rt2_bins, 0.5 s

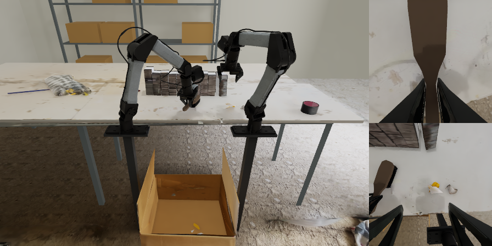R 238 -208 183, 36 0 -93, 1 -100 0, 85. L 229 4 39, 25 -10 -96, -37 -93 0, 25. Camera -908 30 560, 87 0 -49, 0 -100 0

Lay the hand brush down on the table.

0 128 128 128 128 128 128 34 128 129 127 127 127 128 100
